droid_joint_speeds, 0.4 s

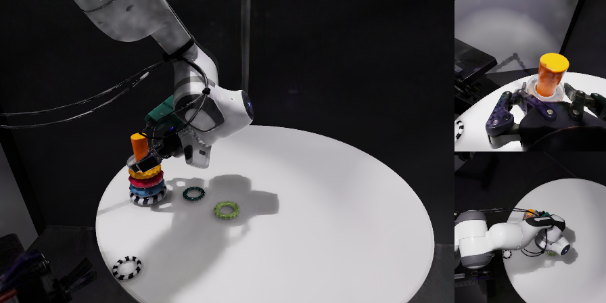R joints -3 41 4 -103 46 102 33, 504 194 119, -44 72 -53, 85 52 -1, 84. Camera 184 -485 537, 60 64 -48, 72 -69 -1

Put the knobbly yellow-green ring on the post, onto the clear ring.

[-0.03, 0.03, -0.02, 0.08, -0.03, -0.06, 0.01, 0.00]
